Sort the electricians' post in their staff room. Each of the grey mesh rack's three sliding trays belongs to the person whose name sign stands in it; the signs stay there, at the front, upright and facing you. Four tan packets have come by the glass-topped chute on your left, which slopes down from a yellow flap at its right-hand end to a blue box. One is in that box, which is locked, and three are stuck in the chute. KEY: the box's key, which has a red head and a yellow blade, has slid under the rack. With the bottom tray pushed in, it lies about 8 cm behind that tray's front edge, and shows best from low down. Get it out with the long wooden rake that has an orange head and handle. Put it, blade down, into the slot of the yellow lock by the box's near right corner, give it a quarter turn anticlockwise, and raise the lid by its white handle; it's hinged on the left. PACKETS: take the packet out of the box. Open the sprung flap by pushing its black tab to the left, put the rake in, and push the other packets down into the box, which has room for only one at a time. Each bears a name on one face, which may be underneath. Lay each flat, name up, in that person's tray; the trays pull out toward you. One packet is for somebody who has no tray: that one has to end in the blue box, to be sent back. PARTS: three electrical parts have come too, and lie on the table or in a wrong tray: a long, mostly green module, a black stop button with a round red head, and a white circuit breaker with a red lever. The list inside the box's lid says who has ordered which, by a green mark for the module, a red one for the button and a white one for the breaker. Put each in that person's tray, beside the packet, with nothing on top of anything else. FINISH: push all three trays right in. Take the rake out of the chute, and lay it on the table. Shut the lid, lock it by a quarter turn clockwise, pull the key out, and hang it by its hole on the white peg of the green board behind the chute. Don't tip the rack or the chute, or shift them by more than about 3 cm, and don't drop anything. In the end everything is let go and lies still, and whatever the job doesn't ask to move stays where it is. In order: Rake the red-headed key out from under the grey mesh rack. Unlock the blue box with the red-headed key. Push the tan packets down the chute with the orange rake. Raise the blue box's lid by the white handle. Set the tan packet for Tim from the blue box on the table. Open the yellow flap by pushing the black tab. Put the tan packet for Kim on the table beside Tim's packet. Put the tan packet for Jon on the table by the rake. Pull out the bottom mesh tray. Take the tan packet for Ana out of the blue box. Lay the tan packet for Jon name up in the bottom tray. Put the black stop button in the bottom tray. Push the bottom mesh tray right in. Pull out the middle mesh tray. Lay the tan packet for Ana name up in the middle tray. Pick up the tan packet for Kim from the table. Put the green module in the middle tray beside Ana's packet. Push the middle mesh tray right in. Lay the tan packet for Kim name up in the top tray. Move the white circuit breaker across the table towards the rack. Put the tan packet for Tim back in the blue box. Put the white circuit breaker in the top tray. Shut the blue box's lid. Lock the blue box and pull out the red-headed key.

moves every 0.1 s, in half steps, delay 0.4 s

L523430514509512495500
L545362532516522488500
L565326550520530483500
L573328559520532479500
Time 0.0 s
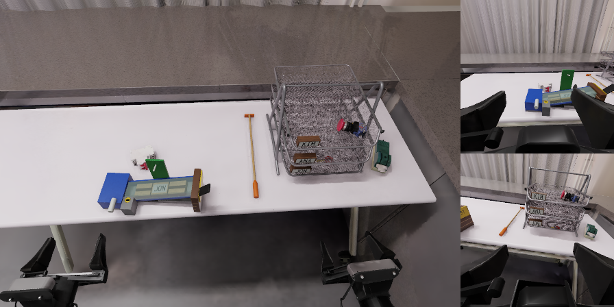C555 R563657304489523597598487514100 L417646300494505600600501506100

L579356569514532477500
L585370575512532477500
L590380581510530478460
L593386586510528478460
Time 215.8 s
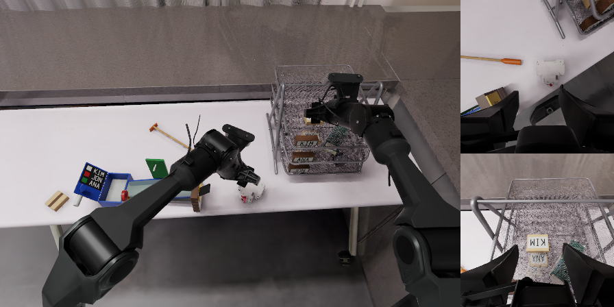C555 R563638386496566575600501504067 L497657348516593532587502451060

R384546404455530515500 L352478530507498508500
R402580402456538505500 L350498529503498510500
R417606403459542497500 L350510529500498512500
R434628413467542487514 L349520525498498513500
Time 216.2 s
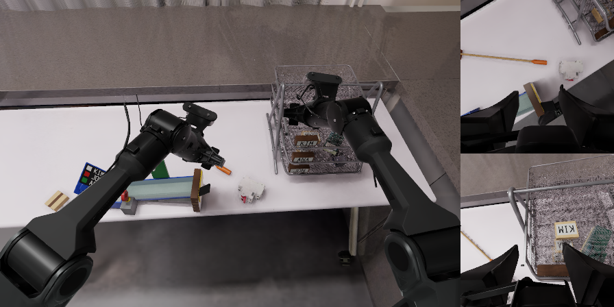C555 R542638377490576564599514498067 L475643353516590540588505453060

R449642419473540481514 L348524518498498513500
R465640425481536476507 L347528505496498512500
R475630431487532475500 L348528500494496510500
R486608438495526475500 L350526491496496509500
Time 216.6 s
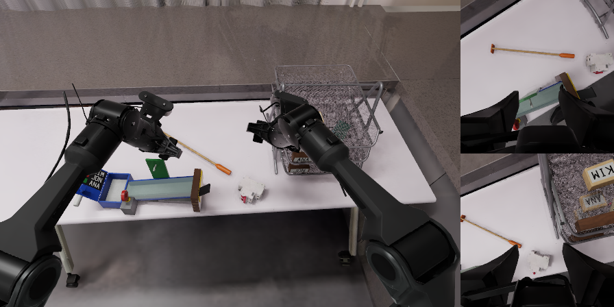C555 R523650362498587549595516475073 L450641357509590542588512454060

R491590445502522476500 L351526484495496508500
R498570454505518476500 L354532478492498507500
R505556462506514478500 L355540475492498507500
R518534475504510479500 L361558474489500504500
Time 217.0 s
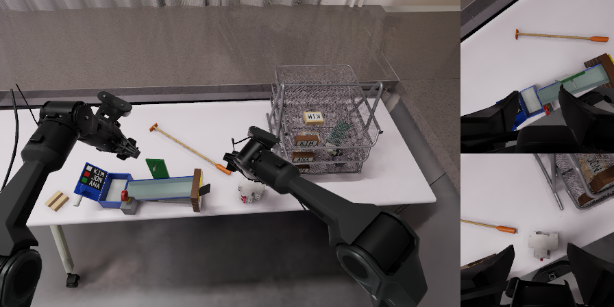C555 R513671350512591541590507458080 L424643357502591541588518456060

R528516488500506481500 L365574476484500500500
R535506493500502481500 L376598483481500495507
R537502496500502481500 L385618487477502493507
R539502495499502482500 L401624487477502488500
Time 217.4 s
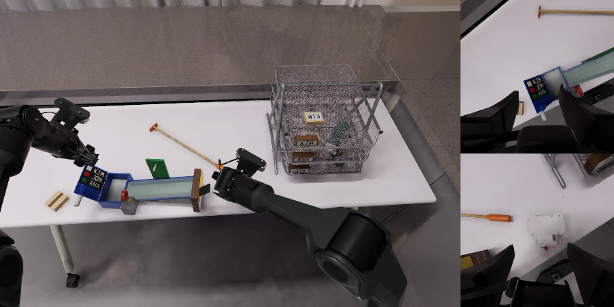C555 R508680344517589543587507451080 L399646352496592538587522456060

R541502494498502480500 L415622486480502486500
R541504494498502480500 L431612483482500485500
R540502493498502480500 L444602480485500486500
R534502494499502482500 L458586481486500485500
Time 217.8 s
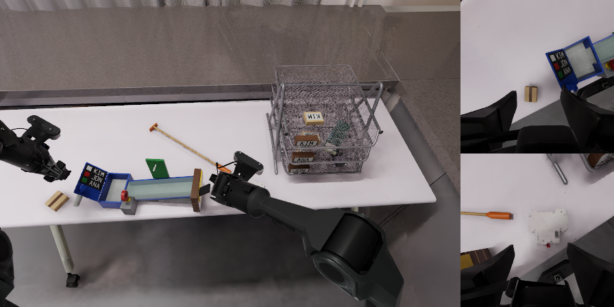C555 R507681344517589543587507451080 L379661348497596528587516453067

R526502494499502487500 L469574479489500486500
R517502497498502492500 L486550485493498488500
R511500498 L498530489496498489500
R503500498 L504518495497498490500
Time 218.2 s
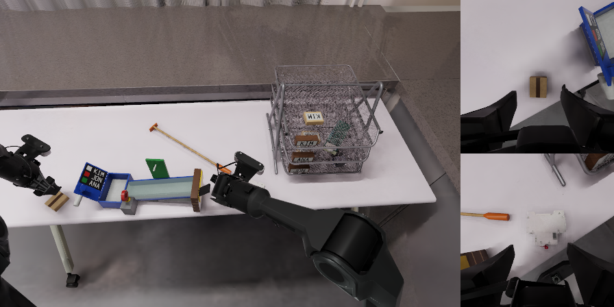C555 R509681344521588543587504451080 L368676345502598519587508451067

L510516497498498492500
L510518494497498490500
L510518494497496490500
L509516492498498492500
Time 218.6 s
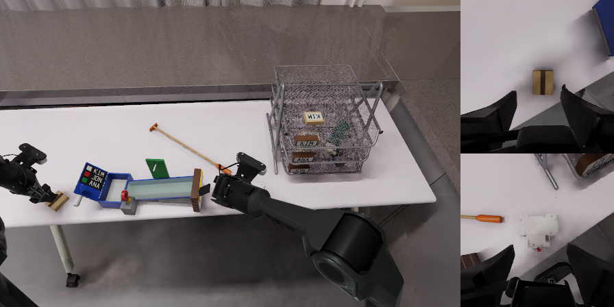C555 R511681344524587543587500451080 L364680344503598518587506450067

L508510493497498495500
L505506492
L504506495
L502504496
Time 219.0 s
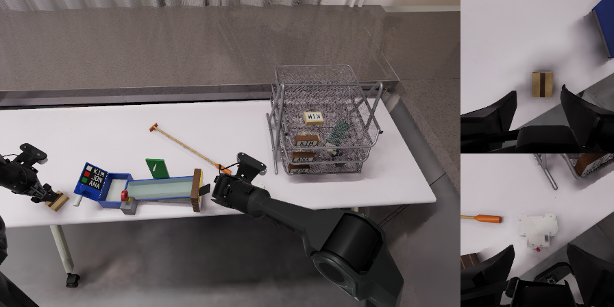C555 R512681344524587543587500451080 L365681344505598518587504451067

hold
hold
hold
hold
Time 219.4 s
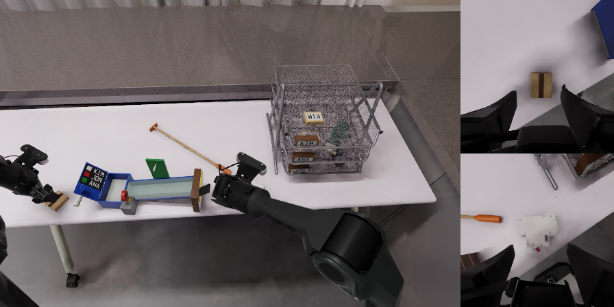C555 R512681344524587543587500451080 L365682344506598517587503451067

R500512500500500500492 L505524497499502498493
R502526499500500500492 L510550494497502499493
R502536499500500500490 L508560498499502498495
R501540502500500500493 L502556503
R500538504 L498542508
R501536506 L497534511
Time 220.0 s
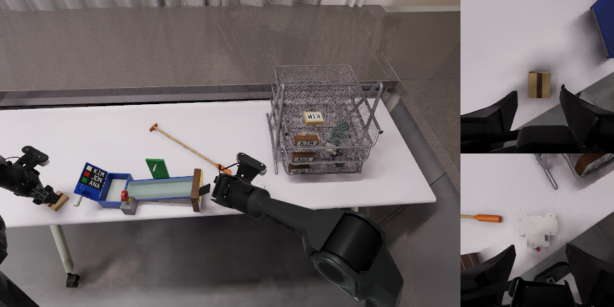C555 R512682343524587542587500451073 L367685342508599515587501451061

R503534505 L496520509
R504532507 L496510509503502505500
R504530507 L498502508
R505528509 L500500507
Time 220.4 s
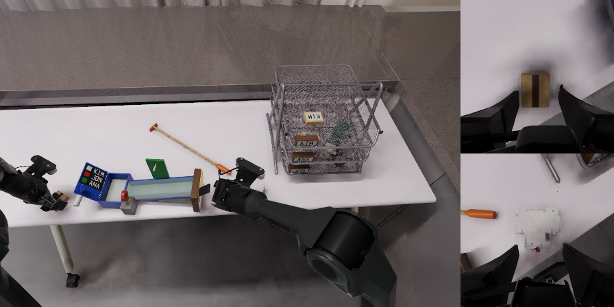C555 R511688343524588542587499451067 L367693342508599515587500451060

R504518507 L501498506
R505510504503500501500 L500498504
R504504502 L500498504501502502492
R503504501 L498498504501502502492
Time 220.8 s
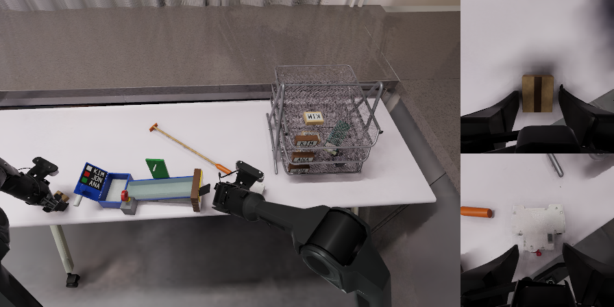C555 R511692344524588542587499451067 L367695342508598516587501451060

L498498501501502502485
L498498501501502502485
L498498501500500500485
L500498500500500500485
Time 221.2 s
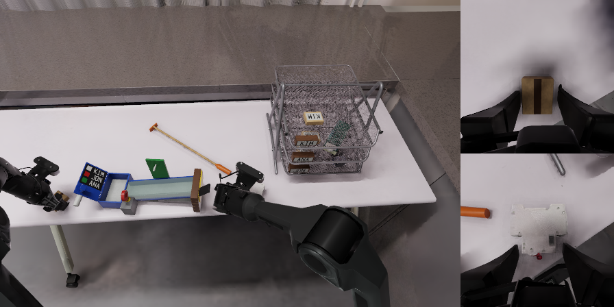C555 R512693345524587542588499452067 L367695343507598516587501451053

L500498500500500500492
L498498501500500500492
L500498500500500500492
hold
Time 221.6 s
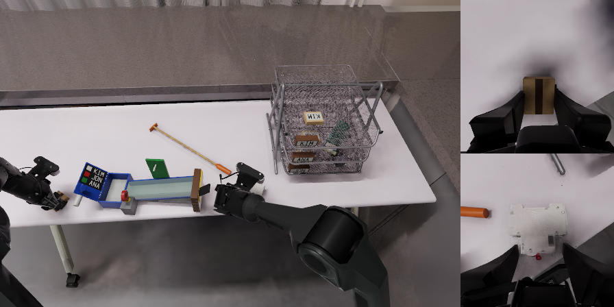C555 R512694344524587543587500451067 L367695343507598516587502450041

R500498500501500502492
R500498500501500502492
R501498502500500500485
R499496503500500500485
R499496503500500500485
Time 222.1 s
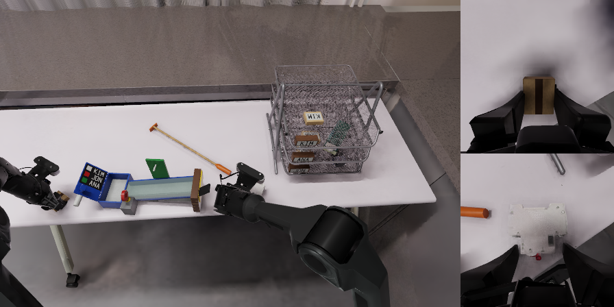C555 R512694344524587543587500451063 L367695343507598516587502450041

R499496503501502502485
R501496502501502502485
R501496502500502500492
R501496502500500500492
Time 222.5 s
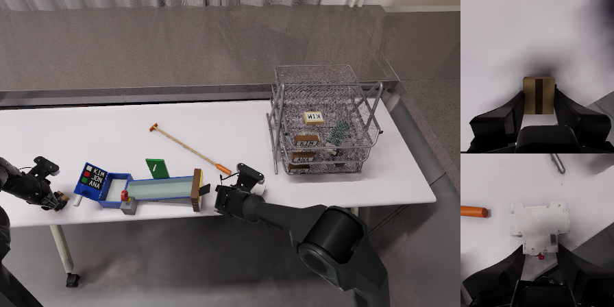C555 R512694344524587543587500451045 L367695343507598516587502450041

R498496501500500500492
hold
hold
hold
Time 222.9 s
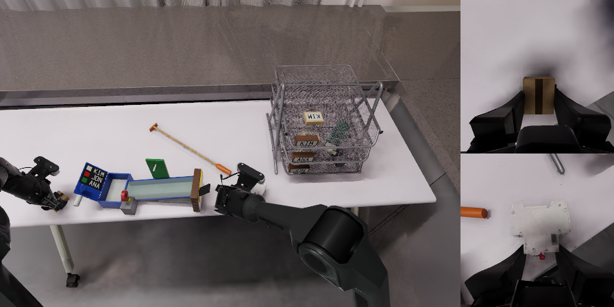C555 R512694345524587543587500451044 L367695343507598516587502450041

hold
hold
hold
hold
R495468499501500502490 L492460510504500502490
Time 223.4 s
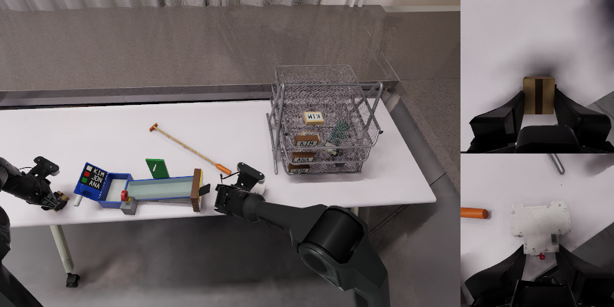C555 R512694345524587542587500451044 L367695343507598516587502450041

R490436499 L484420516507498503490
R498400497502498503490 L453388519516480504490
R505382492503496505490 L428380515521460504490
R525368495503490510490 L410384505526444501490
R540362501505486513490 L407388497528438497490
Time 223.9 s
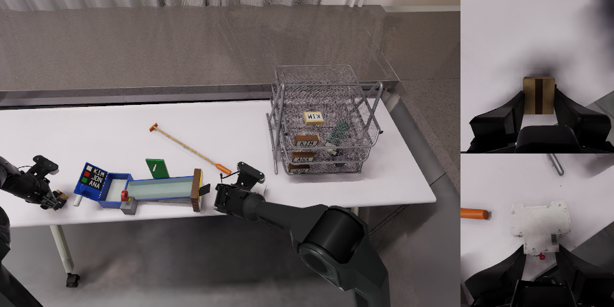C555 R512691345524587542587500450044 L366690345506598518586504450041

R553358508508482516490 L467396492525442487490
R561358513509480515490 L524402490521446481490
R571366521513478513490 L594434490513464476490
R576370529516476511490 L638466490504480472490
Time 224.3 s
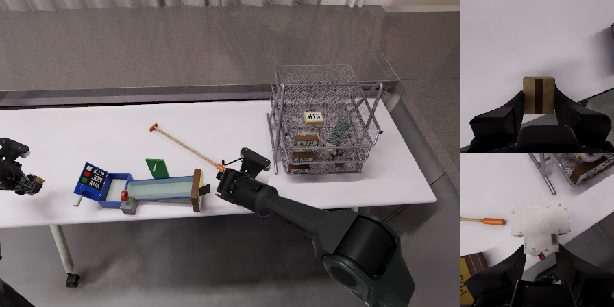C555 R514670344518588544588505453044 L353671346497595530595512472042

R585380545519476508490 L660492486500494472490
R591388555521474504490 L662500483497498472490
R601400563520476498490 L656500472496498474490
R604408569522476494490 L652502465495498475490
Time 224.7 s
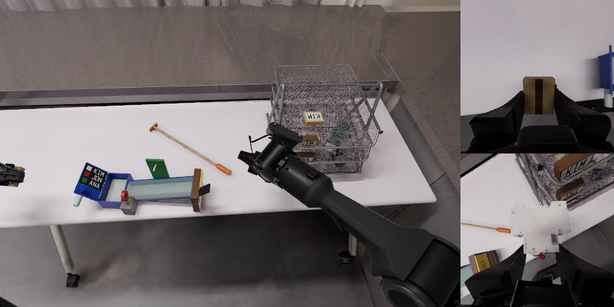C555 R528647345509587548591513461044 L362657343498593536600504495042

R609420570522476489490 L641510467489480474490
R613430572525474487490 L631520470481464472490
R608474580515474486490 L595536492471438475490
R604516589508476486490 L561546508465420481490
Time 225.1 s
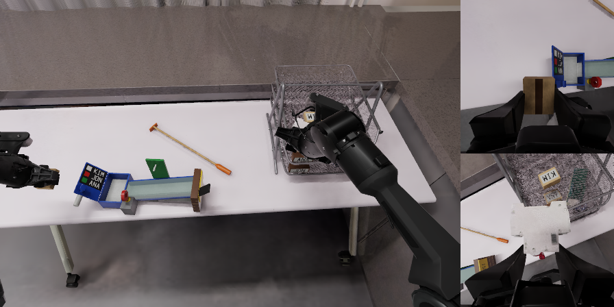C555 R548630352505585553595513470044 L388655338509593534600493493042

R581560593499478491490 L529556522463406489490
R564588592495482496490 L515566533464400494490
R544584586498486501490 L506570541469398500490
R535570582504490502490 L501570544473396505490
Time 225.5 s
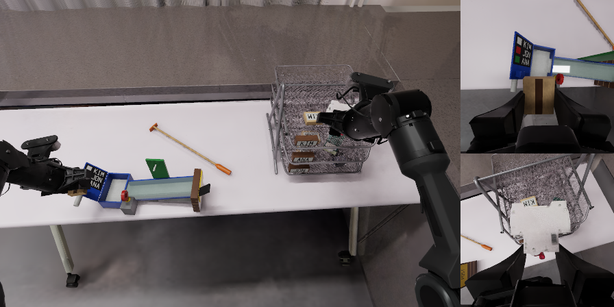C555 R569626358507584554598504481044 L406656335512595527596482520042

R520548577512494504490 L499570545478398511490
R507534575516496504490 L499570545483400515490
R497524574520498507490 L500566535490410518490
R491520571520500507490 L500560531494420517490
